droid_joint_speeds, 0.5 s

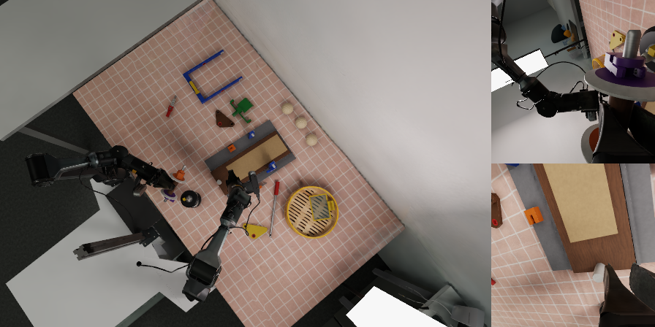R joints 25 111 -88 18 60 41, 368 -66 116, 7 33 -94, -39 -86 -33, 19. L joints -18 61 -16 70 -52 66, 181 64 209, 37 -91 -18, 29 29 -91, 20. Camera 341 -178 1400, 9 11 -99, 78 -63 0

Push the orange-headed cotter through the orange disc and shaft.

[-0.06, 0.21, -0.18, -0.35, 0.02, -0.21, 0.82, 0.00, 0.00, 0.00, 0.00, 0.00, 0.00, 1.00]
